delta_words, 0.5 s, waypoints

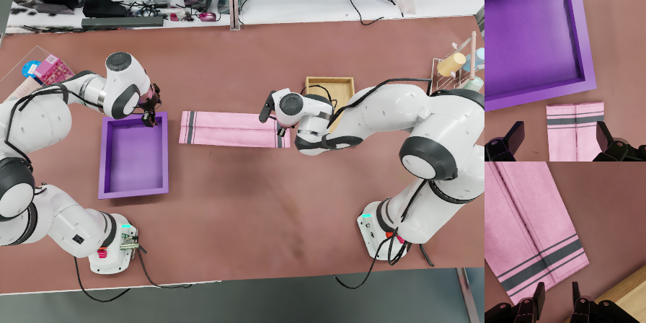R 163 1161 559, 5 95 30, 43 -30 85, 36. L -336 1056 552, 2 100 7, 10 -7 99, 82. Camera 1258, -1 95 32, 100 1 0

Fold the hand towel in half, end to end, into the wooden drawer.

R right 4 down 18 away 7 tipnear 6 cw 23 tipleft 4 open 1 L left 22 up 31 away 12 tipnear 4 tipleft 1 open 3
